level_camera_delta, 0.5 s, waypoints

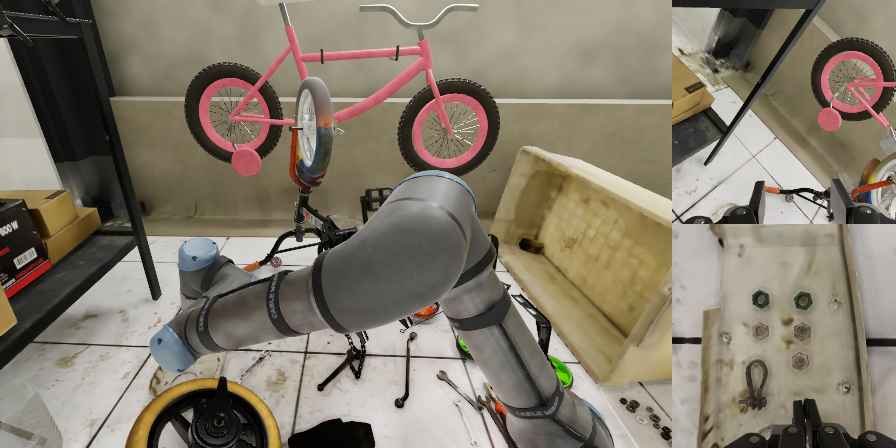R -327 651 613, -20 97 14, 98 20 -3, 6. L -384 -31 515, -18 55 82, 69 -52 50, 48. Camera 705, 0 45 89, 100 0 0

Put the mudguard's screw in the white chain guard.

R496524504500500500495
